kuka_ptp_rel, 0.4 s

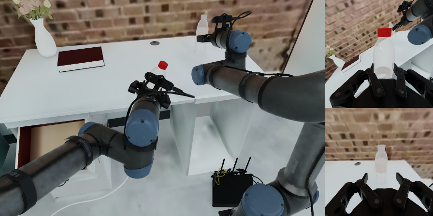R joints -80 -96 -105 1 82 3, 715 -346 135, 94 3 -34, 2 -100 -1, 88. L joints -128 -70 -130 2 113 17, 369 -15 128, 93 -22 -30, -33 -85 -41, 59. Camera -272 73 603, 73 -14 -66, -19 -98 0

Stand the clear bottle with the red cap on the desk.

L: PTP_REL {A1 14.35, A2 -13.38, A3 8.36, A4 8.80, A5 -11.65, A6 -17.22}
L: GRIP(19.8)
